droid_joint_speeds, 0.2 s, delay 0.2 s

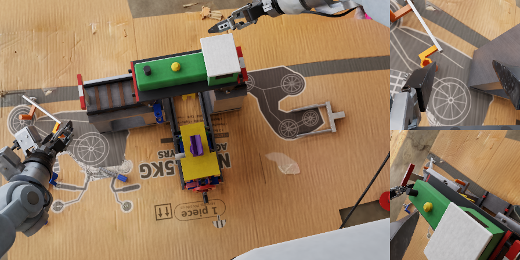R joints 12 45 -72 70 99 -34 -29, 575 -96 314, 17 73 -66, 51 -64 -58, 100. L joints 40 -27 43 -87 -106 -9 -10, 480 322 128, 69 -18 -70, 20 -88 43, 63. Camera 110 65 1206, 26 -6 -96, -22 -98 0

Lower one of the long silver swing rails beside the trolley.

[0.02, 0.00, -0.03, 0.00, 0.01, 0.01, 0.00, 0.00, -0.11, -0.11, -0.17, 0.20, -0.59, 0.27, -0.29, 0.39]
